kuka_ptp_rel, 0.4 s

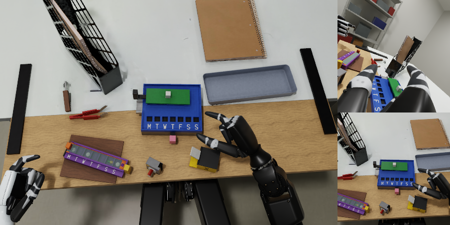R joints -16 -12 14 -3 -18 -12 9, 428 -35 174, 37 92 9, 78 -37 51, 48, tips 10 36 211, 15 97 204, -3 54 137, -25 64 135, -47 75 135. L joints 11 26 26 -8 -29 -3 -29, 326 355 156, 48 -71 52, 87 45 -19, 48, tips 6 40 185, 16 139 185, 25 88 133, 47 95 126, 69 106 120. Camera 119 51 891, 42 0 -91, -1 -100 0

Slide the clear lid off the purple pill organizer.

R: PTP_REL {A1 -6.59, A2 -6.32, A3 6.83, A4 -2.49, A5 -1.79, A6 4.26, A7 7.67}
R: GRIP(44.5)
L: PTP_REL {A1 0.06, A2 0.43, A3 1.06, A4 1.99, A5 -0.32, A6 -0.92, A7 -0.20}
L: GRIP(44.3)
